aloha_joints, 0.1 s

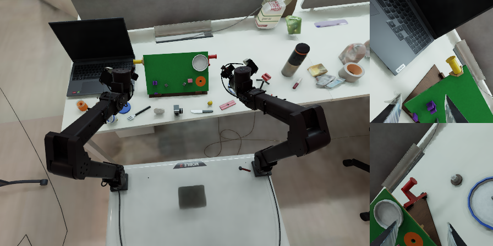R joints 16 78 42 11 16 55, 411 -226 164, 90 -1 -44, -33 -66 -68, 54. L joints -19 78 52 -7 -21 -63, 408 239 183, 85 8 -53, 48 -56 68, 50. Camera -198 31 886, 46 -3 -89, -10 -100 -2
[-0.325, 1.356, 0.907, -0.116, -0.364, -1.107, 0.56, 0.275, 1.364, 0.736, 0.195, 0.273, 0.963, 0.61]

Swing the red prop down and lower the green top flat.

[-0.321, 1.495, 1.118, -0.269, -0.341, -1.259, 0.51, 0.264, 1.501, 0.925, 0.072, 0.236, 1.141, 0.51]
